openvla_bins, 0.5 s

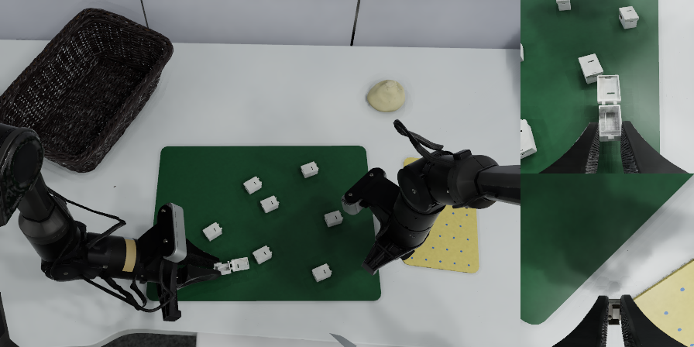R 207 115 895, 1 49 87, 72 -61 33, 10. L -74 143 879, 81 19 55, 14 85 -51, 15. Camera 866, -1 -50 -86

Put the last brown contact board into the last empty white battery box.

101 127 122 128 163 191 14 172 131 125 127 92 69 31
